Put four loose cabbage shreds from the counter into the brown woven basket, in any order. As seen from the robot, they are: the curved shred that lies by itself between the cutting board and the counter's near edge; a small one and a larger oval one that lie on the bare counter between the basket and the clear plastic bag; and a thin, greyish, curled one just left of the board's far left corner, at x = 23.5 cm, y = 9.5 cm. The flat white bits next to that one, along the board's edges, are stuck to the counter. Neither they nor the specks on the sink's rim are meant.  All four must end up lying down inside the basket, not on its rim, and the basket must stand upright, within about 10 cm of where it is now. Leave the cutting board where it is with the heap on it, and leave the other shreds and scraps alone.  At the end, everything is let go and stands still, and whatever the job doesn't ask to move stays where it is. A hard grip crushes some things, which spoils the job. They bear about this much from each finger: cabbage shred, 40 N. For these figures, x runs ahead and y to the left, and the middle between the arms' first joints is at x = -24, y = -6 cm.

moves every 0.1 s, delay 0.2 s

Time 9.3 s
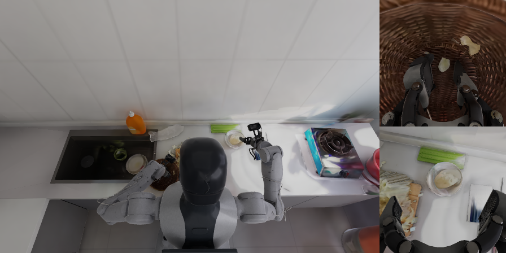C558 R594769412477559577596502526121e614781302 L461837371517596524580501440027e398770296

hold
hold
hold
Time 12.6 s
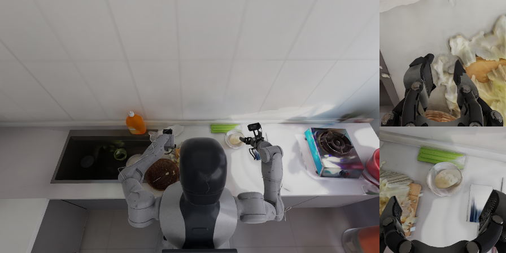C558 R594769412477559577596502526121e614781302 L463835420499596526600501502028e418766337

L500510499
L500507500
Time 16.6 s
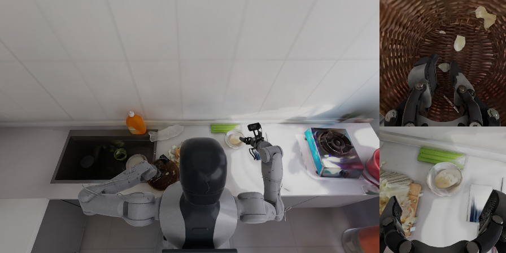C558 R594769412477559577596502526121e614781302 L452836370522594526574501432015e382744303

L501500501500500499508
hold
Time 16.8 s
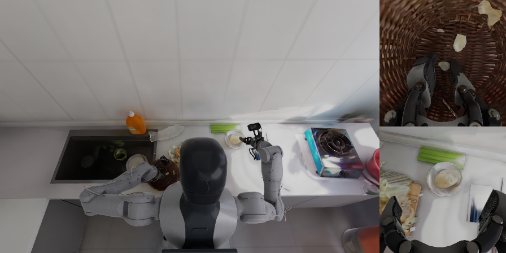C558 R594769412477559577596502526121e614781302 L452837369522594525574501432025e383745303

hold
hold
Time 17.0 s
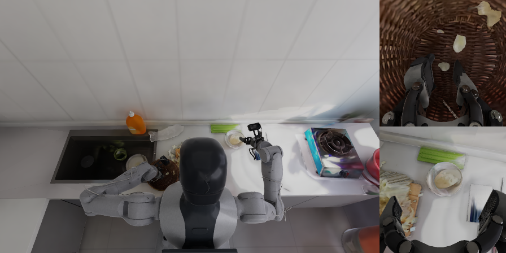C558 R594769412477559577596502526121e614781302 L452837369523594525573501432026e383745303

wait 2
L501488501
L501476503
L504455512501506500500
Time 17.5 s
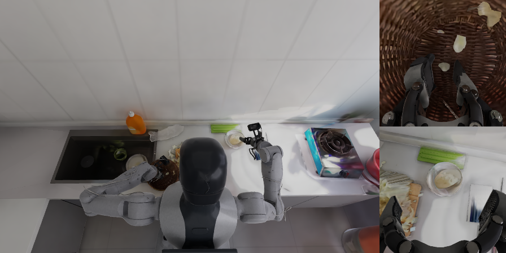C558 R594769412477559577596502526121e614781302 L452836368523594524574500432026e382744303

L506441518502513499500
L514447539504520498505
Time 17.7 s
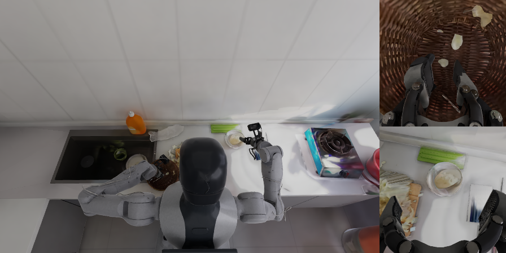C558 R594769412477559577596502526121e614781302 L453828369524595522571499430026e382742303

L518461554504525498505
L524479565503527497506
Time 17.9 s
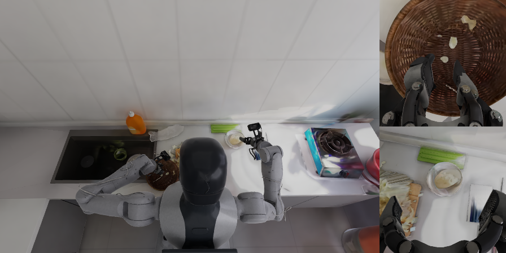C558 R594769412477559577596502526121e614781302 L455817375528594520559499419027e383742307

L525491569503527497500e540531558
L525507565502525497500e546525557
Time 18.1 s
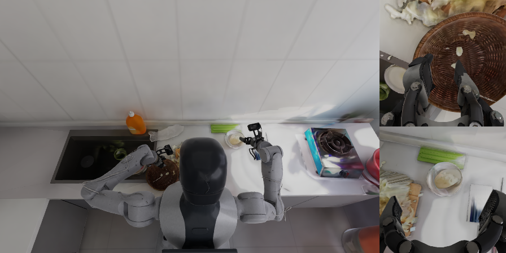C558 R594769412477559577596502526121e614781302 L460812387534593515541499409031e388747317

L524516563502522497500
L517530542500514498500
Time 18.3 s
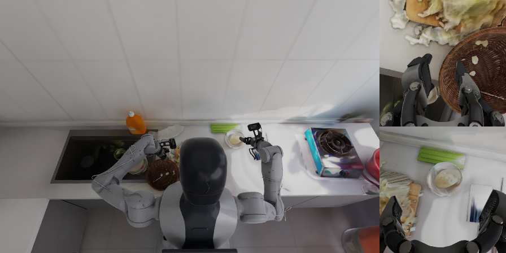C558 R594769412477559577596502526121e614781302 L465813400539592509521500402033e397752328

L511539525500508499500
L504536510499504500500
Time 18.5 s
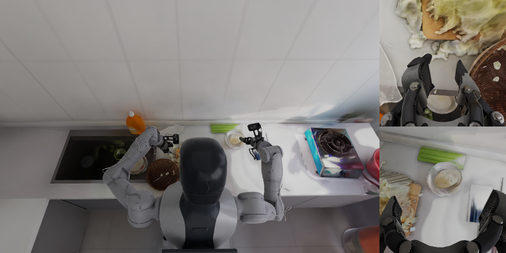C558 R594769412477559577596502526121e614781302 L469818409541591505509501400033e405754336

L496526505500501503500
L499512502
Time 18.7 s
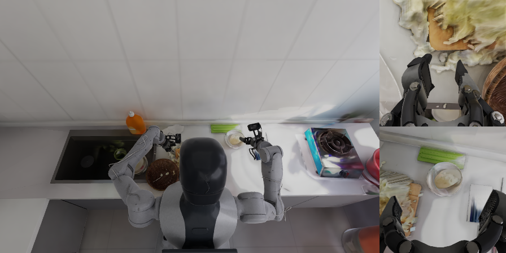C558 R594769412477559577596502526121e614781302 L471827412542591503506500400033e408753340

L501505499
hold
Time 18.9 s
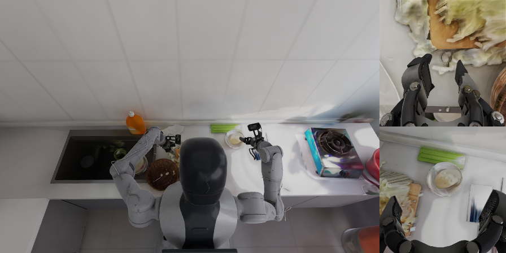C558 R594769412477559577596502526121e614781302 L470829412541591503506501400033e409753341

hold
L500504499500504500500
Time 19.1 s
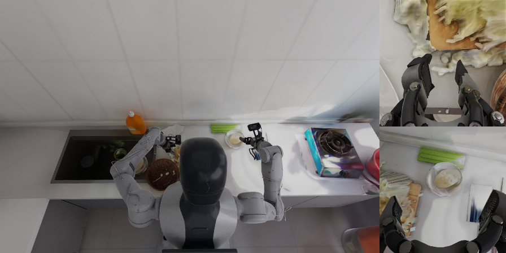C558 R594769412477559577596502526121e614781302 L470829412541591504506501400033e409752342

L500506498500508500500
L496506499500510502500e504466520
L494506500500510503500e508467520
